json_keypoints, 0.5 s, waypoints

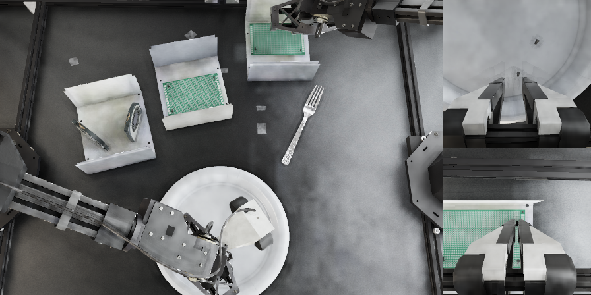R 351 -168 31, 43 -1 -90, 3 -100 2, 3. L -148 34 32, 1 1 -100, -82 -58 -1, 20. Camera -161 11 788, 29 -1 -96, 0 -100 1
{"right": {"points": [299.2, -167.1, 139.5, 350.6, -156.7, 30.9, 351.2, -179.7, 31.5]}, "left": {"points": [-148.7, 32.4, 152.1, -163.8, 22.4, 31.9, -131.5, 45.2, 32.4]}}

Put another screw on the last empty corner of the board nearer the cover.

{"right": {"points": [301.4, -166.1, 140.6, 353.6, -156.7, 32.5, 354.0, -176.7, 32.8]}, "left": {"points": [-151.3, 32.5, 150.4, -166.5, 22.3, 30.1, -134.2, 45.6, 30.7]}}
